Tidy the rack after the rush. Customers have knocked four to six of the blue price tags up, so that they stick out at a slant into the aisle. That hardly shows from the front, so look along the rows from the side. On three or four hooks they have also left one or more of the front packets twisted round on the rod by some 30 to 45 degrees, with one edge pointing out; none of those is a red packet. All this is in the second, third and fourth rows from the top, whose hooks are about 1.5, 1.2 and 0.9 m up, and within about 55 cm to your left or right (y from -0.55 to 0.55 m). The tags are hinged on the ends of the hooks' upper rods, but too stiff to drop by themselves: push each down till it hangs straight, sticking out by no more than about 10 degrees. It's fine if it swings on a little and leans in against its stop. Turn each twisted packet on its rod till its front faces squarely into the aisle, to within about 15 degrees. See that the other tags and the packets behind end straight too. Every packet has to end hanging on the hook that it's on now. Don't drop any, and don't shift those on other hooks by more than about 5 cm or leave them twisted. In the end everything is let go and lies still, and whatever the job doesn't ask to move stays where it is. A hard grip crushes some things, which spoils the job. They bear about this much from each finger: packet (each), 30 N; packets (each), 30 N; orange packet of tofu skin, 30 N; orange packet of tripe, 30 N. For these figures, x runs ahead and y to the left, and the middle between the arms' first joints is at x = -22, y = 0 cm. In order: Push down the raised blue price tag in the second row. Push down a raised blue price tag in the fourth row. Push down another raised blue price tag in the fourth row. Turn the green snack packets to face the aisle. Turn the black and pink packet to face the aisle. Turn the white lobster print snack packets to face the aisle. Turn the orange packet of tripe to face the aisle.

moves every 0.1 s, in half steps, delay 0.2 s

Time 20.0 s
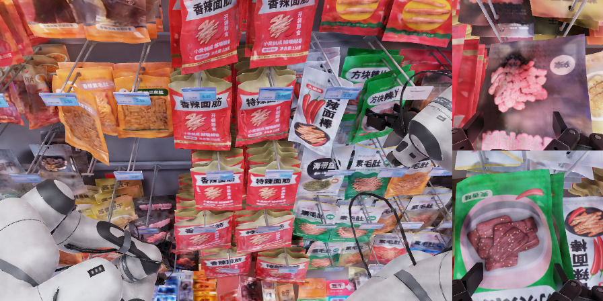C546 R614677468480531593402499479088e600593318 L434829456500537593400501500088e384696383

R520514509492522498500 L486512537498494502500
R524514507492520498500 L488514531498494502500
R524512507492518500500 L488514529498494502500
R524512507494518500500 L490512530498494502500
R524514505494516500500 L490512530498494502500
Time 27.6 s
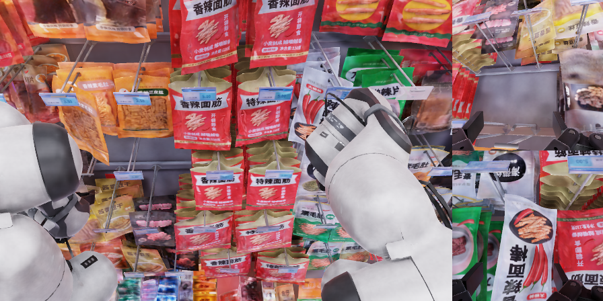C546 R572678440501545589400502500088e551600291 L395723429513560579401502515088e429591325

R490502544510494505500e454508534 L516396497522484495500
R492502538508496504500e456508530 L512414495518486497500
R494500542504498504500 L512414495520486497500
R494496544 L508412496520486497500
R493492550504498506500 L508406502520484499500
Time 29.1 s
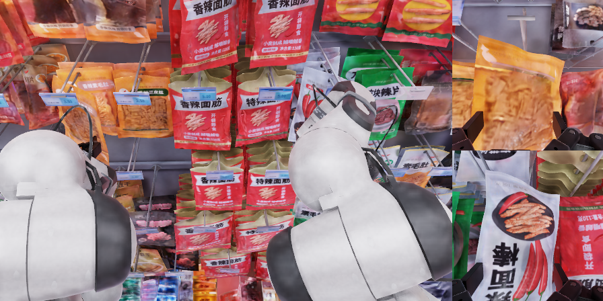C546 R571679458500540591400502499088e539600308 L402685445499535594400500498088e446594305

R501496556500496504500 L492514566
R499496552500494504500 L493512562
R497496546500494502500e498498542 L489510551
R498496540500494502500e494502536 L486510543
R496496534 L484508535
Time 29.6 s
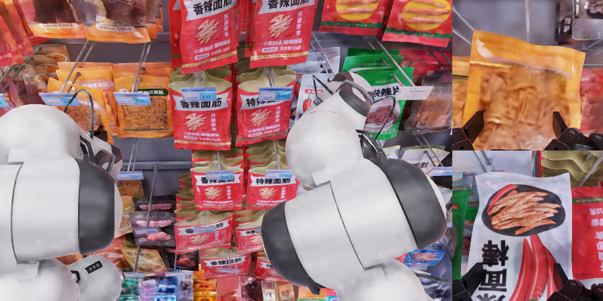C546 R572679466500540591400501500088e538600316 L403686456499535594400500498088e441592315

R494496528 L484508529
R495494524 L485506525
R495494524 L485506523
R495494522500494504500e489506515 L485506519
R495496522500494504500e487508515 L485506517
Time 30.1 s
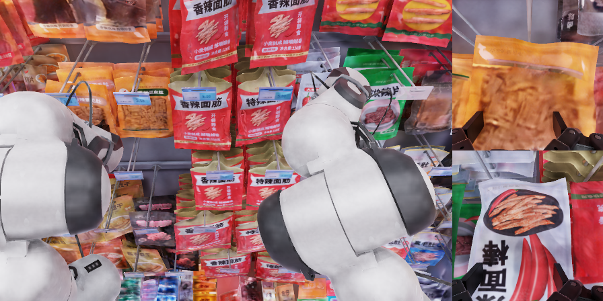C546 R573679470500541591400501500088e537600321 L403686461499535594400501498088e437591320

R495496518 L485506513
R495494514 L483504509e501502516
R495492510 L484504505e503502512
R496492508 L484504501
R496492508 L486502499
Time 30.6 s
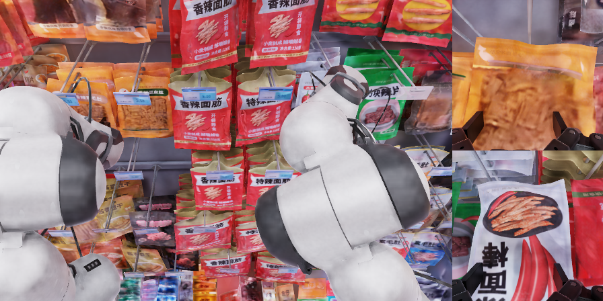C546 R572680472499541591400500499088e537601323 L403686464499536593400500498088e435591323

R496492508 L486502499
R498492506 L488500499
R498494502 L492500500
hold
hold
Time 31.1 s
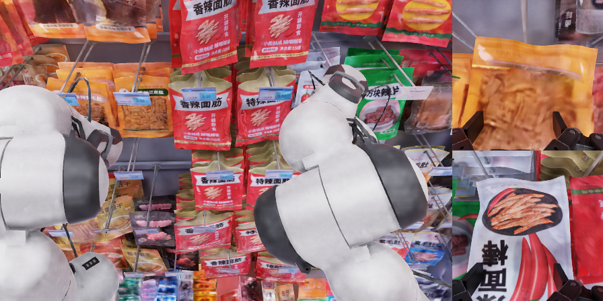C546 R572679473497541591400500497088e536601323 L401687464497536593400500497088e436591323

hold
hold
hold
hold
hold
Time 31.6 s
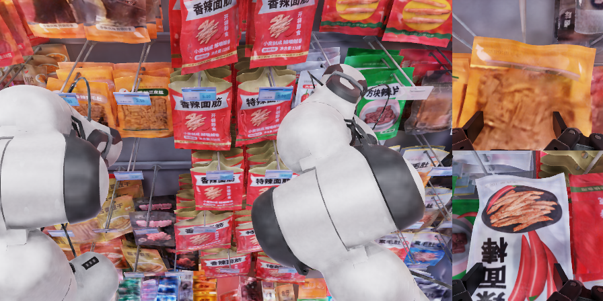C546 R572679473497540591400500497088e535601323 L401687464497536593400500497088e436591324

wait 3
R501502478 L501500482
R502502458 L502500464
R502500430 L501500436
R499498410 L503498408
R498496398e472530386 L506492390
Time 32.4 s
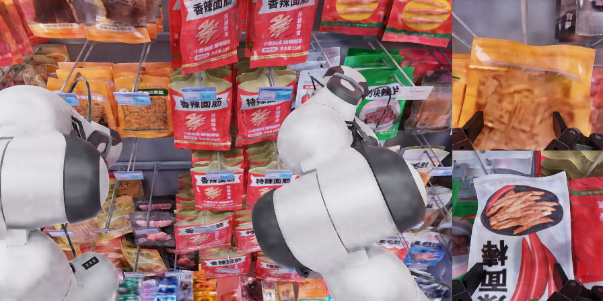C546 R573680470497541591400500497088e535602319 L401688462498537593400501497088e438591321

R498494390e473538374 L511484380506500502500
R498490390 L513480381508502502500
R500486388504498494500 L516472385508506508500
R500484388504496492500 L520468391505512514500
R501486400502494492500 L523468407505514516500
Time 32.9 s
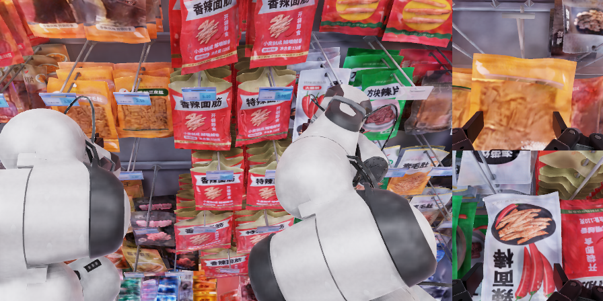C546 R573680452497542591400500497088e534605302 L400689446497540592400499496088e446593310

R504482418501488482500e532530390 L528462423503520524500
R508478434500480470500 L530460436500526530500
R509476450498474462500 L531458448498530536500
R510476462496472458500 L531458454498530540500
R508476470498470456500 L532460458496532540500e497536406
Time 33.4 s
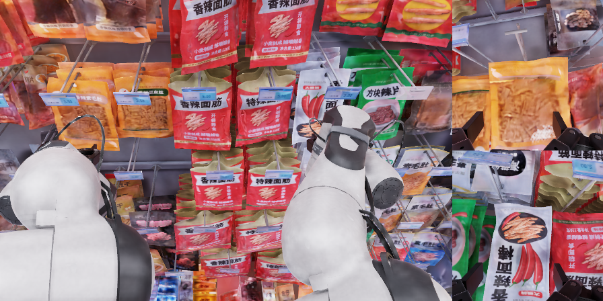C546 R573677439494543590402512487088e536611284 L403683435502542591402483510088e454599294

R505476474499466454500e544500458 L532464460496532540500e489536409
R505478478501464454500e544498462 L534466462496534540500
R503478480501462454500 L534470464498534538500
R501480482500462456500 L534472466498534538500
R503480484500462456500 L534472466498536538500
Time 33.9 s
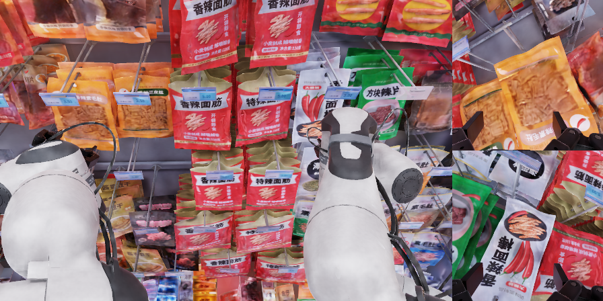C546 R574673435489548587413537469088e541612277 L407676431507547588414458530088e454603282

R503478484502462456500 L534474466496536538500e496540432
R503476484504462454500 L538476466498538536500e497540436
R501476482506462454500 L540478466498540534500
R503474480506462454500e516516471 L540482464498540534500
R503474480506462454500e514516471 L538484462498540534500
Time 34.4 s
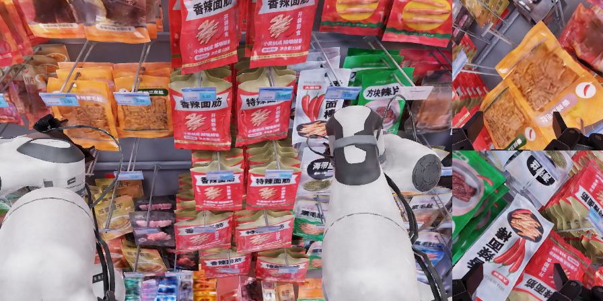C546 R575670433484553583435558451088e543614274 L410668429510553584437438546088e454608274

R503472480506460454500 L536484462498540536500
R499472478508460456500 L534486462500542538500
R499472478508460456500 L530486462500542538500
R499470476510460455500 L528486461502542538500
R499470476510460455500 L528484461502544538500
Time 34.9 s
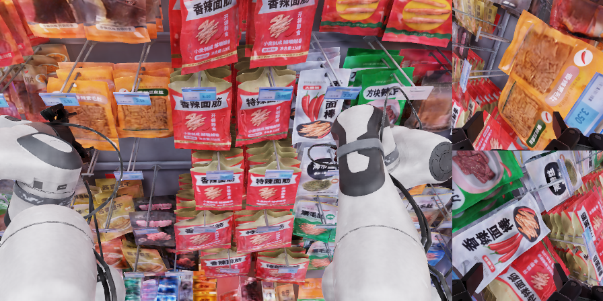C546 R576666429480557580464572440088e544617270 L414663425514558581465427558088e456613269

R499468474510462455500 L528484461502544538500
R500466472512462455500 L528482463502544536500e518538471
R500466472512462455500 L526482463502544536500e515536475
R500464470512462455500e492540470 L524482463502542538500
R498464468513462453500e490542469 L522482463502542538500
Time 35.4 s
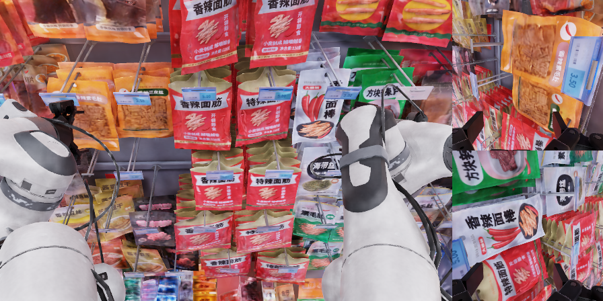C546 R576662425479560577495578438088e543621266 L417659421516561578496422562088e458618264

R500464468515462453500 L522482463502542538500
R504464468515464451500 L522484461502544536500
R506464470515464451500 L522486459502544536500
R504466470513464451500 L524486459502544536500
R504468470513464451500e489544477 L526488459504544536500
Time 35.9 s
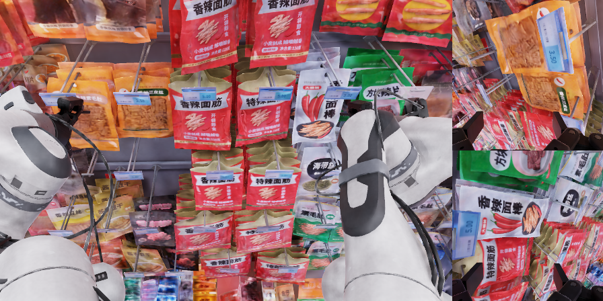C546 R575657419480562576533577445088e542628261 L418654417515565575534425558088e460623260

R502466470513464451500e489542479 L530488458504544538500e498542466
R502464472513464451500 L530488458504544538500e496544466
R504462472511466451500 L530488458504542538500
R506462472511466451500 L528488457502542538500
R503460474509464450500 L528490457502542538500
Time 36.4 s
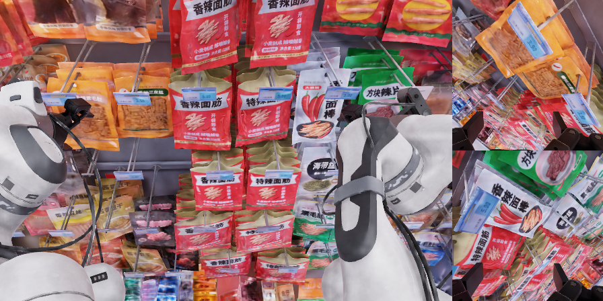C546 R575654414484565574563565457088e541635257 L419650412513567573564438546088e460628257

R501458474509464448500 L528492457502542538500
R499456476509462450500 L528492457502540538500
R495456476509462450500 L526494457502540540500
R493456476507460450500 L526494457500538540500
R491456475505460450500 L526494457500538540500
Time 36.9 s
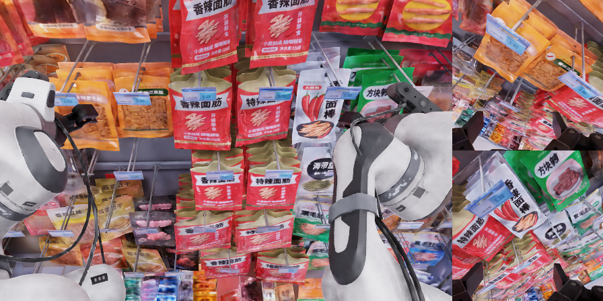C546 R577650409491567573586543471088e540641254 L420645407507568573586459530088e460634252

R491456475505460450500 L524496457498538542500
R491456477503458452500 L524496457498536542500
R491458477503458452500 L522498459496534544500e489550473
R491458477501458452500 L522500459496532544500
R491464485502466466500 L522508467494524532500
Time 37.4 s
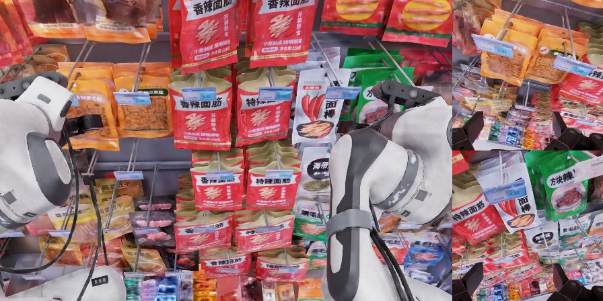C546 R578646404498570572598515488088e542645251 L421641402499568574598486514088e458641248

R490470493503476478500 L519514475493518518500
R490476499503482488500 L517520481494514506500
R492480502502486492500 L515522485492510502500
R492480502502486494500 L515524487492510500500
R492478502504488496500 L515524487492510498500
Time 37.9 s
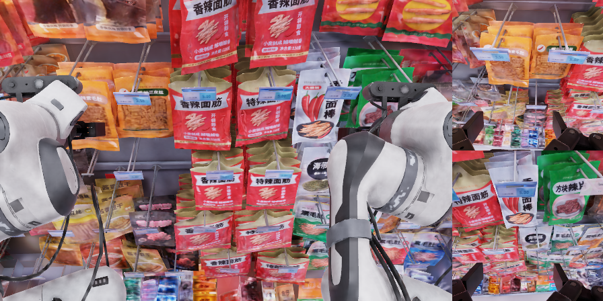C546 R577644401501571571600502497088e544647250 L422639399494567574600501507088e458646246

R492480504504490498500 L515520491494508498500
R492486504502492498500 L510512493496506498500
R494494504 L506508494
R498500504 L500504496
R500502504
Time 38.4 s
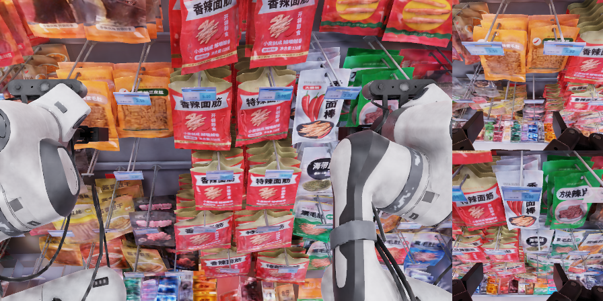C546 R576641401498569572600500503088e545647249 L424641398497570571600501503088e458646246

R502502504
hold
hold
hold
hold
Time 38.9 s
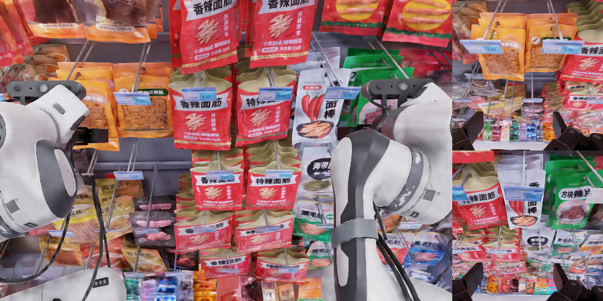C546 R576642402498570572600500503088e546646249 L424642398498570571600500502088e457646245

hold
hold
hold
hold
hold
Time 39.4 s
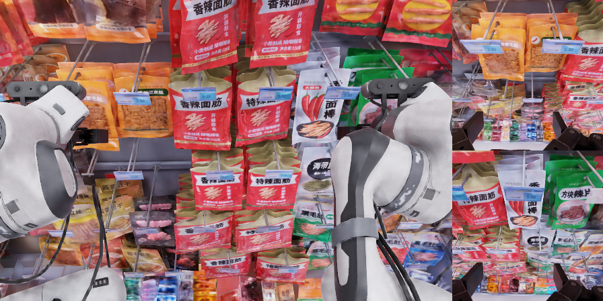C546 R576642402498570572600500503088e546646249 L424642398498570572600500502088e457646245

hold
hold
hold
hold
hold
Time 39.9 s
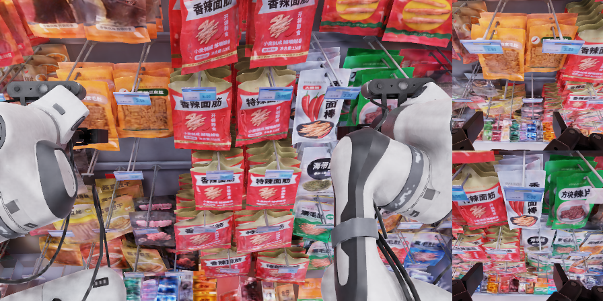C546 R576642402498570572600500503088e546646249 L424642398498570572600500502088e457646245

hold
hold
hold
hold
hold
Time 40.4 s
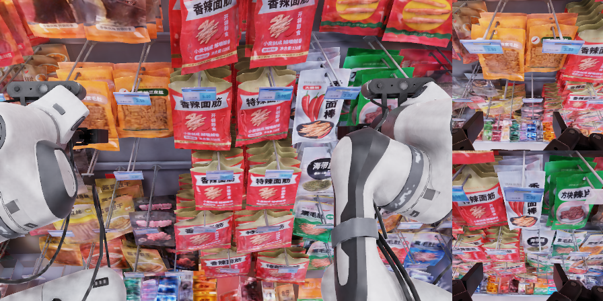C546 R576642402498569572600500503088e546646249 L424642398498570572600500502088e457646245

done
